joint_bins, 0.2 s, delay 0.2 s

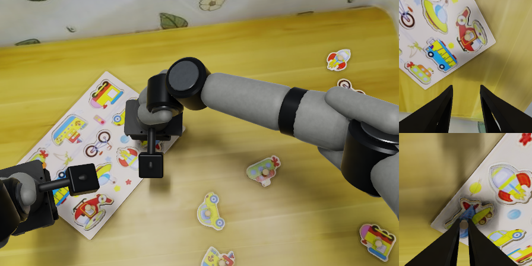R joints -52 0 -74 -64 -44 -23 -69, 415 109 27, 0 -1 -100, 10 99 -1, 11. L joints -54 88 -80 -130 4 40 -44, 276 302 108, 0 0 -100, -98 -20 0, 35. Camera 128 55 869, 31 -3 -95, -9 -100 0

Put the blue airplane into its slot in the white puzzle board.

129 126 129 131 126 127 129 0 128 128 128 128 128 128 128 102
